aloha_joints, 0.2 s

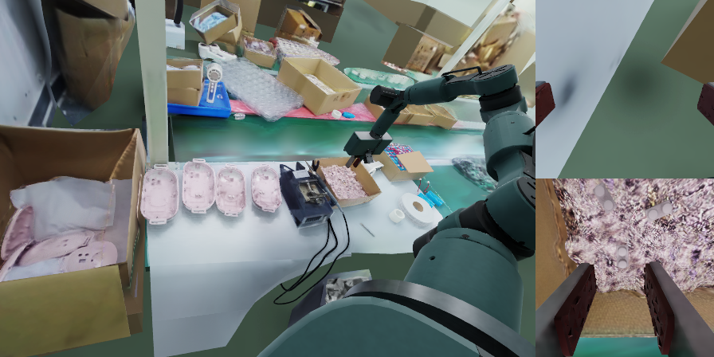R joints 25 12 124 51 131 -51 -16, 420 -873 78, 0 0 -100, 44 90 0, 27. L joints -84 -90 106 -104 20 45 -21, 512 396 -186, 55 -1 -84, -2 -100 0, 86. Base. Head -47 55. Camera 290 -38 641, 32 -62 -71, -68 -68 28
[-1.461, -1.577, 1.852, -1.820, 0.348, 0.778, -0.369, 1.00, 0.431, 0.213, 2.162, 0.891, 2.294, -0.888, -0.285, 0.31, 0.000, 0.000, 0.000, -0.824, 0.963]

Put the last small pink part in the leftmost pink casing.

[-1.461, -1.577, 1.852, -1.820, 0.348, 0.778, -0.369, 1.00, 0.394, 0.218, 2.173, 0.881, 2.321, -0.873, -0.302, 0.30, 0.000, 0.000, 0.000, -0.822, 0.963]
